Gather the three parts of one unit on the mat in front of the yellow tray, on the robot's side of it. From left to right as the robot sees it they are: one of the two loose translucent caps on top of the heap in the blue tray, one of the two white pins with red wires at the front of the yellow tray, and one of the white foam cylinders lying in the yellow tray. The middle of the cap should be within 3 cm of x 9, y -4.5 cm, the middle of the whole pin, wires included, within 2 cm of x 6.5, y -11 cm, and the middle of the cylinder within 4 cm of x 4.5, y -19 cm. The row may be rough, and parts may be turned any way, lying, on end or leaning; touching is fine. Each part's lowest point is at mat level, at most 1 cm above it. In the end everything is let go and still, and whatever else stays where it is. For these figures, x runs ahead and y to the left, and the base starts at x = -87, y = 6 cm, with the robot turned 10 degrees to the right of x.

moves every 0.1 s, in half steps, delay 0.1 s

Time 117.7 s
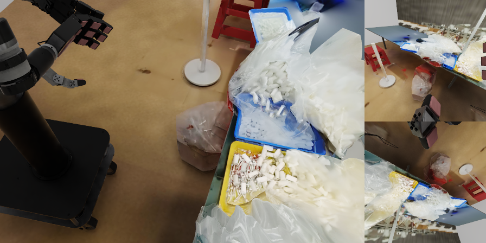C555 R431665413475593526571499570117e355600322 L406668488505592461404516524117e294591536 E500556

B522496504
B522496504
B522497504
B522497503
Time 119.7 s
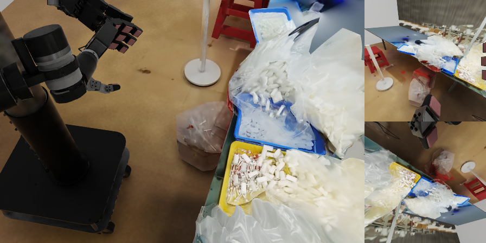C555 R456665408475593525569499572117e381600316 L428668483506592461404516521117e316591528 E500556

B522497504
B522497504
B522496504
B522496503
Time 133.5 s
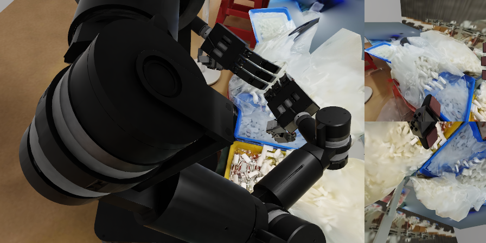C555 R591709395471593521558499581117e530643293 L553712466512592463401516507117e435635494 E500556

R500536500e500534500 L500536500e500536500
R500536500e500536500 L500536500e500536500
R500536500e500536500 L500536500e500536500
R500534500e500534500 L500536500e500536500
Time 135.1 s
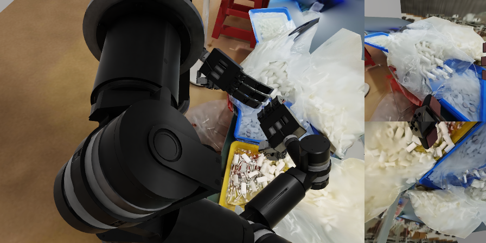C555 R591737395471593521558499581117e530671293 L553740465512592463401516507117e435663494 E500556

R500534500e500536500 L500534500e500536500
R500536500e500536500 L500536500e500536500
R500536500e500534500 L500536500e500536500
R500536500e500534500 L500536500e500536500
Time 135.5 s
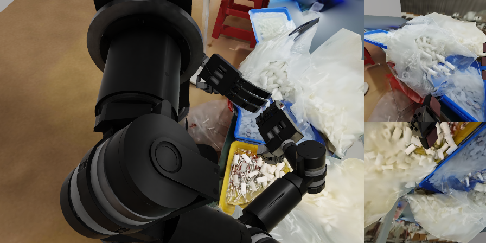C555 R591743395471593521558499581117e530678293 L553746465512592463401516507117e435669494 E500556

R500536500e500536500 L500536500e500536500
R500534500e500536500 L500536500e500536500
R500534500e500534500 L500536500e500536500
R500524500e500522500 L500522500e500524500
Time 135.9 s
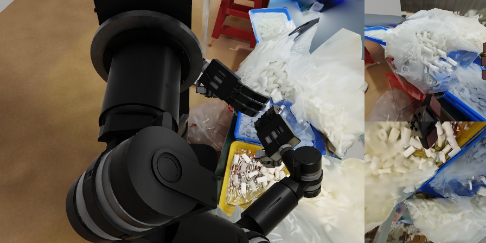C555 R591751395471593521558499581117e530685293 L553754465512592463401516507117e435676494 E500556

R500512500e500512500 L500510500e500512500
R500504500e500506500 L500506500e500506500
R500504500e500508498 L500506500e500508500
R500506500e500510498 L500506500e498510498
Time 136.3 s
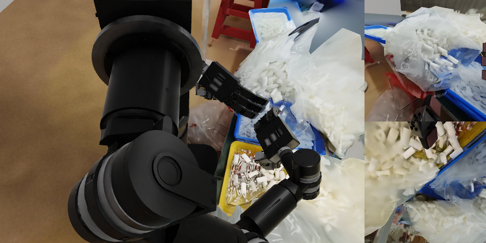C555 R591753395471593521559499581117e530687293 L553756465512592463401516507117e435679494 E500556

R500506500e500512498 L500506500e498510498
R500508500e500510498 L500506500e500508500
R500506500e500506500 L500504500e500506500
R500504500e500508498 L500506500e500508500
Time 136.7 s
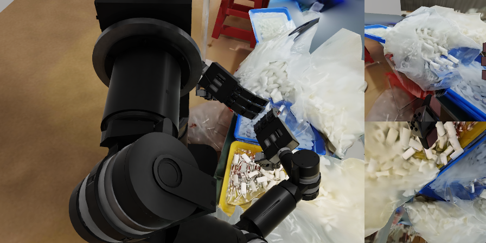C555 R591754395471593521559499581117e530689293 L553757465512592463401516507117e435680494 E500556

R498504502e500510498 L500506500e500508498
R498506502e500512498 L500506500e498510498
R500508500e500510498 L500508500e500508500
R500506500e500508498 L500506500e500506500
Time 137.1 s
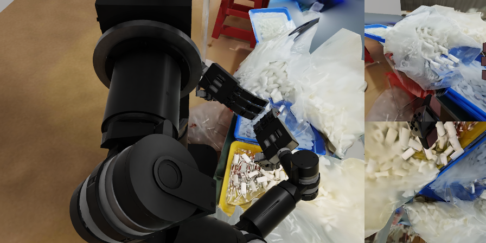C555 R591755395471593521559499581117e530690293 L553759465512592463401516507117e435681494 E500556

R500506500e500510498 L500504500e498508498
R500504500e500512498 L500504500e498510498
R500506500e500508498 L500508502e500508500
R500506500e500506498 L500506500e500506500
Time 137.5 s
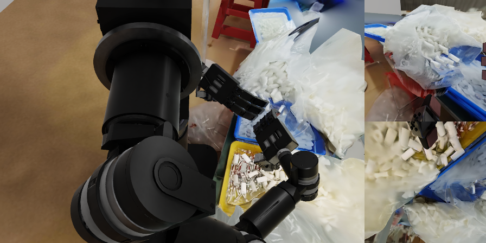C555 R591756395471593521558499581117e530691293 L553759465512592463401516507117e435682494 E500556

R500504500e500506498 Le500504500
Re500506498 Le498504498
Re500506498 Le498504498
Re500506498 Le498504500
Re500506498 Le498504500
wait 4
R492504502500500498500 L494504500
R484508502502500496500 L488508500
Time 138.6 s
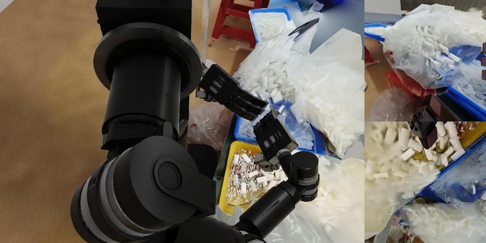C555 R591757395472594521558499581117e530691293 L553760465512592463401516507117e435683494 E500556

R474522505504500494500 L482522501
R468534507504500492500 L478534501
R474542505 L482540501
R482544503502500498500e473516523 L488544500e512514512
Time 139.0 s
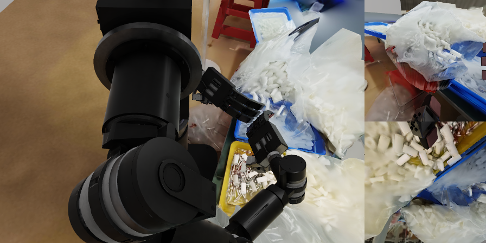C555 R586760397476594523558494581117e525694293 L549764466512592463402516507117e435682494 E500556

R490540502e479512527 L494542500e514516514
R494538502 L498538500
R500526500 L500524500
R500516500 L502514500
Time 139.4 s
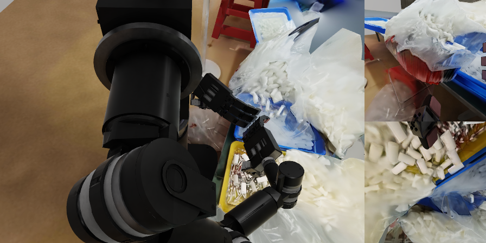C555 R584770397477594524558493581117e521696297 L548773466512592463401516507117e438685495 E500556

R500508500 L500510500
R500506500 L500506500
hold
hold
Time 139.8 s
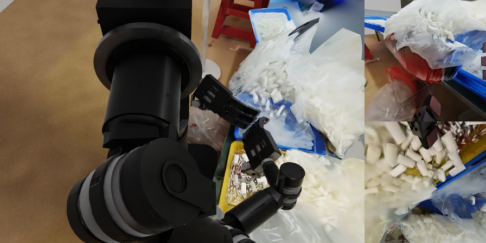C555 R584772397477594524558493581117e521696298 L548775466512592463402516507117e439686495 E500556

hold
Le496504510
Le496504510
hold
hold
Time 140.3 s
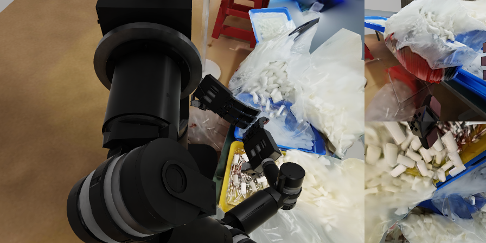C555 R584772397477594524558493581117e522696299 L548775466512592463401516507117e439686497 E500556

hold
R498500502 L502500498
R496500504 L502502496
R496502506 L504502492
R494502508 L506502490
R494502508 L504500492
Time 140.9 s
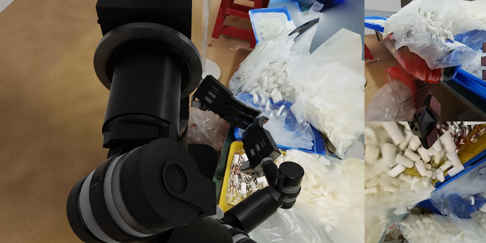C555 R583772398477594524558493581117e521696299 L549775465512592463401516507117e440687496 E500556

R496502506 L502500494
R498494504 L500498496496500498500
R498488502 L500496498494500496500
R498480500 L500492500492500494500
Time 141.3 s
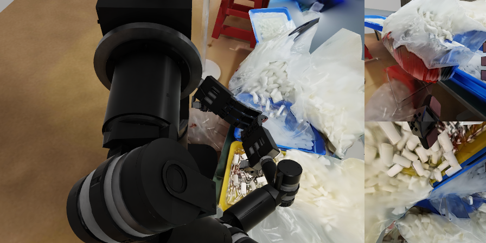C555 R583771399477594524558493581117e521696299 L549775464513592462402516507117e440687496 E500556

R498472500 L502488500490500492500e503508518
R500470502 L502488500488500490500e505510518
R500470504e492504494 L500490498488500490500
R500478502e492504498 L500492500492500494500
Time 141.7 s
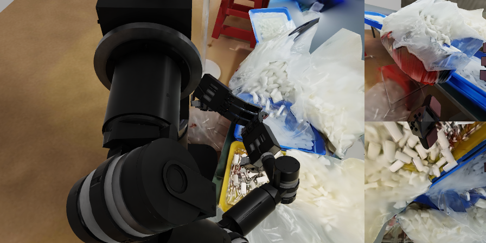C555 R582766399477594524558493581117e521696297 L549773463518587455403523505117e441688498 E500556

R500484500 L502494500494500496500
R500492500
hold
hold
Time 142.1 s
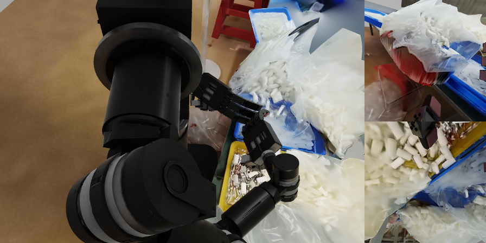C555 R583762399477594524558493581117e520697296 L549771463521584451404526504117e442689499 E500556

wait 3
R496502498 L496500498
R494504496502500498500 L494500494502500498500
R486506488506502496500 L490500490
R480508485508504496500 L486500488504500498500
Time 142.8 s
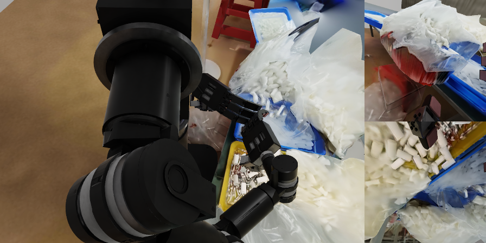C555 R581762399479594526558491581117e517698295 L548771463522585452404527504117e442688499 E500556

R467510479508508496500 L484500488506504496500
R459510475508510494500 L484500486504510494500
R449514469510514494500 L486500486506514494500
R441514468510520494500 L488500488506516494500
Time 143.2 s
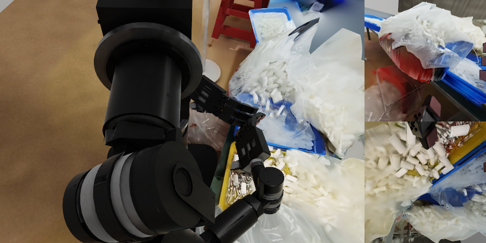C555 R576764395484594532561484578117e508701290 L545771461523585453405530508117e440688499 E500556

R433514468510522492500 L490500488506520494500
R429512468510522492500 L490500488506522494500
R423512468508526494500 L492500488506524494500
R423512470506528492500 L494500486504526494500
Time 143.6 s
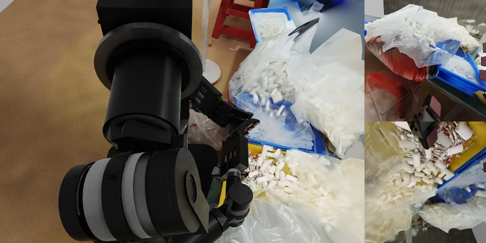C555 R561766388499591541573473563117e482704283 L543771458519587454409534525117e441690505 E500556

R421512474504526494500 L498500486504526494500
R421510476502526498500e394482503 L498500486504526496500
R425506480502526498500 L500500484502526496500
R430504484502526500500 L502500484500526498500
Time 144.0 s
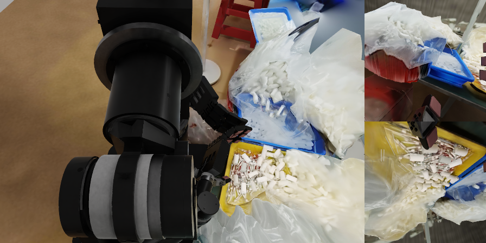C555 R546767382513590542582467547117e457701283 L542771454513587453417536543117e446694513 E500556

R436508488502524502500 L502506486500524500500
R442512490502522502500 L504510486500522498500
R452526493502518504500 L504522486500518498500
R458538495500516504500 L502534488500514500500
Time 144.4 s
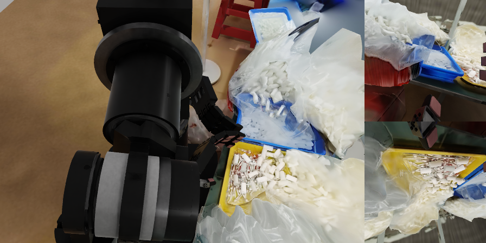C555 R534769379520589540588466532117e440696291 L542772451506587451427537557117e455698519 E500556

R472540497500512502500 L502540492500510500500
R482544499502506502500 L504542496500506500500
R494538500 L502536498
R500532500 L502530498
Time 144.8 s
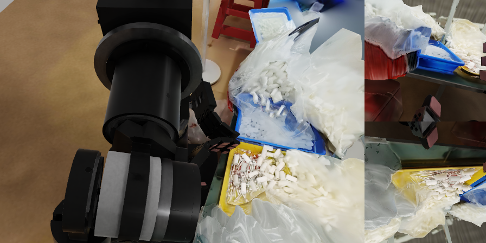C555 R528777379522590538591466526117e437694299 L542781449503587451431537562117e464701519 E500556

R500520500 L500520500
R500512500 L500512500
R500508500 L500508498
R502508500 L500506498
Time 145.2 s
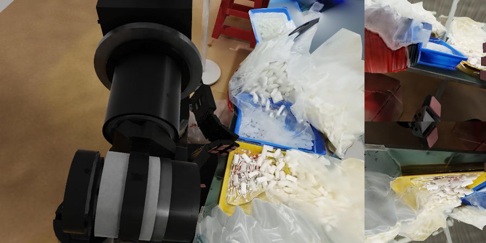C555 R528781379522590539591466526117e439695301 L542785449502587451430537562117e468702518 E500556

R500504498 L500504502
R500502496 L502502504
R498502490 L504502510
R496502484 L504500516
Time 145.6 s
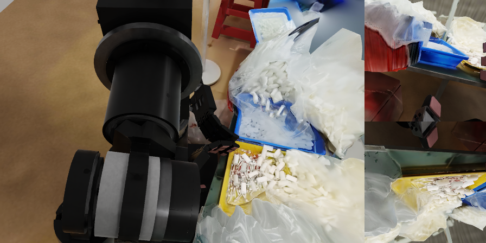C555 R528782378522589539591466525117e439695301 L542785450502587451431537562117e469702518 E500556

R496500484 L502500514
R498500488 L502500512
R500500494 L502500506
hold
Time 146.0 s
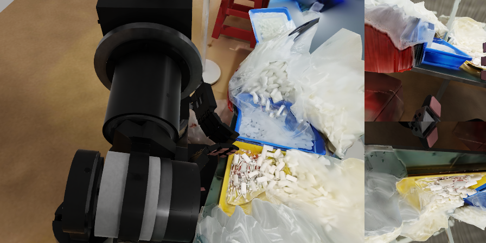C555 R528782376522589539591467525117e438695300 L543785452502587451431537562117e469702520 E500556

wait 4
R500492500 L500492500
R500482500 L498482500
R500468500 L496468502
R500458500 L496458502
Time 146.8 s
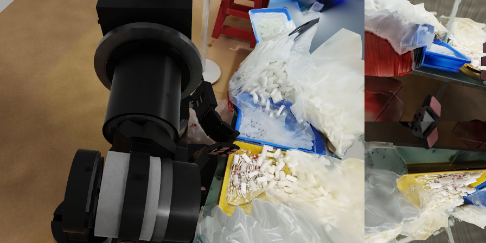C555 R528780375522590539591467525117e437694299 L543783452502587450430537562117e468702520 E500556

R504456496500500504500 L500458498502500502500
R506458492500500508500 L504460496504500504500
R514468486502500512500 L512470492504502508500
R517480481502500516500 L518482487506502514500
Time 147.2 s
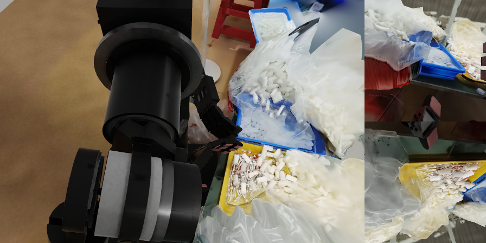C555 R529771374519590539592470525117e433692292 L544774452500588452430535562117e460700522 E500556

R523484475503498520500 L526484483508502516500
R523488475501498520500 L529484481510502516500
R521488481498498508500 L520490489506502508500
R524484483500498510500 L522488487506502508500
